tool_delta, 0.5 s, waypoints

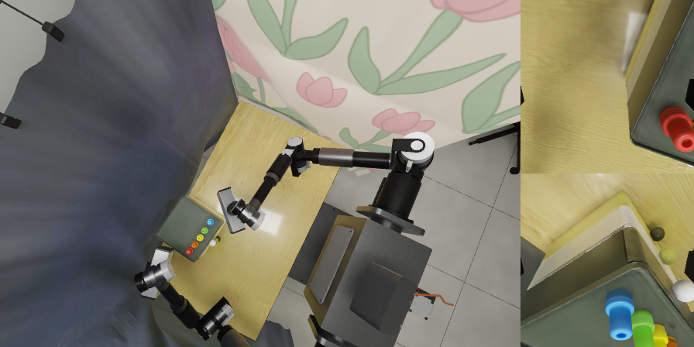R -131 1095 -25, -23 97 -8, 34 1 -94, 82. L -345 1065 -221, -9 99 -6, 24 9 97, 81. Camera 1359, 0 99 12, 100 0 0

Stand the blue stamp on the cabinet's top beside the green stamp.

done
